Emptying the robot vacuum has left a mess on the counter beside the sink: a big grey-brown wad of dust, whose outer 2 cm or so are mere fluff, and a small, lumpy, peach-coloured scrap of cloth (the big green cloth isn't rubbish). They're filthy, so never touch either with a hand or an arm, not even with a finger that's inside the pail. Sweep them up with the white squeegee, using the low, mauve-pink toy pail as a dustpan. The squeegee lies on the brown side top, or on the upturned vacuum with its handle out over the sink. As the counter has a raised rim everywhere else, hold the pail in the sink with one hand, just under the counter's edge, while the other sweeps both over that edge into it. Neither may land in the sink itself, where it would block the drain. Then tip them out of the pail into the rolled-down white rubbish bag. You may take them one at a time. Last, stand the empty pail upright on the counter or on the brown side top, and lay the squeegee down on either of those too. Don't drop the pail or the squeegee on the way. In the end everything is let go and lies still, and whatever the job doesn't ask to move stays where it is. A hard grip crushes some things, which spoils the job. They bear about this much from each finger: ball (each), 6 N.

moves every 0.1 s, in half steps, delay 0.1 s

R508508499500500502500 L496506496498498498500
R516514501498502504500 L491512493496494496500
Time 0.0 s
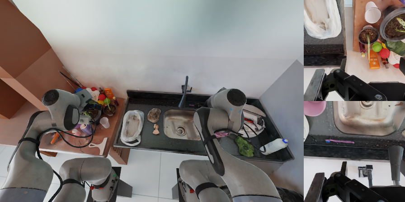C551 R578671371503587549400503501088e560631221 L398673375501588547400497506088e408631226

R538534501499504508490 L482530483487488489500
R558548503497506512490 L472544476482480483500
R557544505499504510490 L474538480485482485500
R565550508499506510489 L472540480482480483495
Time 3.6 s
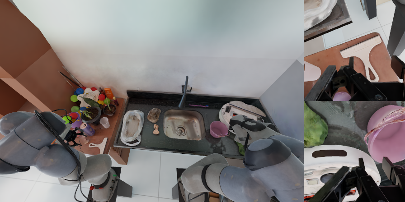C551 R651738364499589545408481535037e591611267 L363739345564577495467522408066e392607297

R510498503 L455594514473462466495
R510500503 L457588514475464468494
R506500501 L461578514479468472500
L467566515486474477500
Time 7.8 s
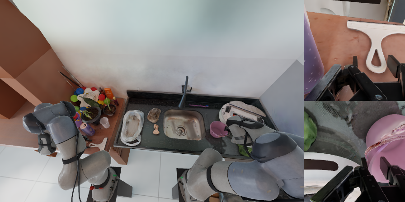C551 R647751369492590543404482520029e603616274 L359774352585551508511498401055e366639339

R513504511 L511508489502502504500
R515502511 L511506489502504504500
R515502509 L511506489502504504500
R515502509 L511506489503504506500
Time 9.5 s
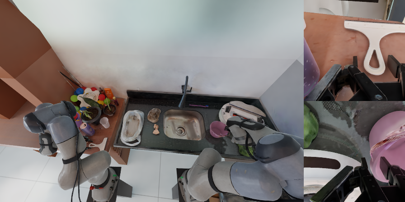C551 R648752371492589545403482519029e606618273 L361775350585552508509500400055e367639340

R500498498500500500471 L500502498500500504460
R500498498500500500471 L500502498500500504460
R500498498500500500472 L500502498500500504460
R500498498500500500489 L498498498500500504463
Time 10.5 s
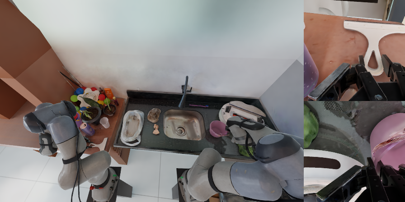C551 R648752371492589545403482519009e606618273 L361775350585552508509500400035e368638340

L496498500
R498492498 L496488500
R494486499 L496480500
R478476504498498498491 L508456499500498498490
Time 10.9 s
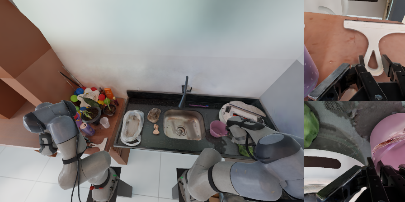C551 R649751371493589545403482519009e605617273 L361775350584553508509500400035e368637339

R460472506496496498491 L520434500499496494490
R435474510492492497491 L544416498499492488490
R419480509487490493491 L564404498499488484490
R418488503485490493491 L570406496498488482490
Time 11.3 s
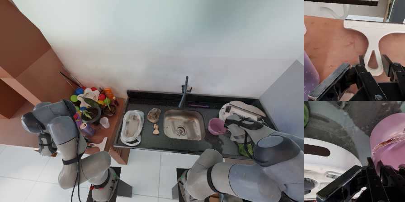C551 R644746375492588547403483516009e602616272 L363770349584553510511501401035e370634337

R416498503483490491491 L580410495498486480490
R416504503485490489491 L586414496496484478490
R414506508485488487491 L590416496496484476490
R440508503489492489491 L566432502496486482490
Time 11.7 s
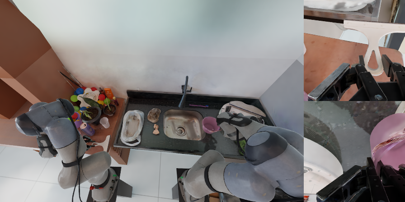C551 R630743378492590543401487509009e595611275 L374762348587547514516500401035e375626331

R440508505489492489491 L565432506497486484490
R438506507489492489491 L567432510497486484490
R427502515489490489491 L575428511497486484490
R447504509491494491491 L557438513497488488490
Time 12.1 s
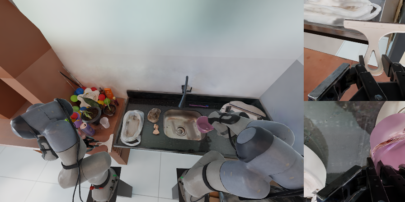C551 R619743381493592539400491504009e589609279 L384756346589542518521498402035e378621326

R445510511493494489491 L556438515495492494490
R443514515495494486491 L556438519492496501490
R430514520495492484491 L564434522490498505490
R422520527498492482491 L571430528487504511490
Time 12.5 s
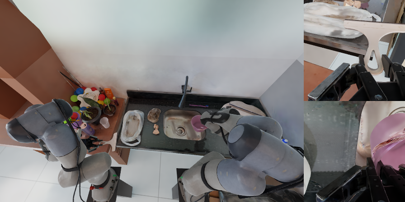C551 R608742384495593537400495500009e583607283 L394751346589541519523495403035e383615320

R420526529500494480491 L573428528485508517490
R424532531502496478491 L571428528486512521490
R423536533502496478491 L570428524484518526490
R421538535504498478491 L570428520484520527490
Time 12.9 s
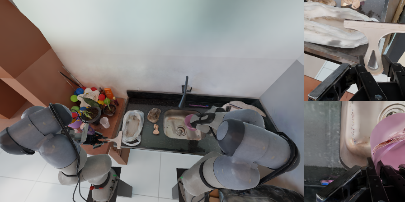C551 R595744389501592538400503495009e576606290 L405746350586550513520490403035e392608306

R427538537504500478491 L564432518484520527490
R430540528504502480491 L566434518483520530490
R434542520504502480491 L568436518481522532490
R447536511503502484491 L556444515483520530490
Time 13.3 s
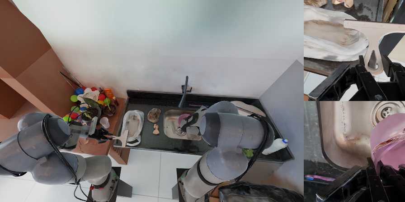C551 R582748394508591541401511494009e565606302 L416739353579561501513485402035e399604289

R452536498503504488491 L558442517483520532490
R455534488501506492491 L560442519481520534490
R465528485501506494491 L550448516481518530490
R460528479500506496491 L554444521481520532490
